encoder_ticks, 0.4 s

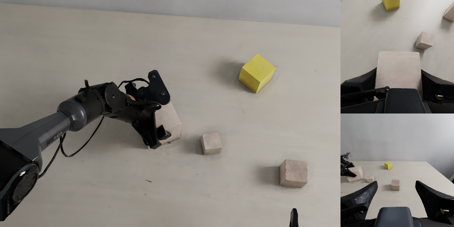R joints 5 1 -1 -5 19 3, 179 -298 183, 97 3 -24, 4 -100 1, 100. L joints -29 121 -76 -39 32 67, 395 33 54, 23 -46 -86, -87 -48 3, 79. Camera 6 -38 944, 42 5 -91, 11 -99 0
2108,2063,2035,1992,2264,2083,100,1719,3423,1185,1599,2411,2808,79

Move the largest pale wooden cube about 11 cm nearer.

2108,2063,2035,1992,2264,2083,100,1715,3410,1178,1600,2407,2811,66
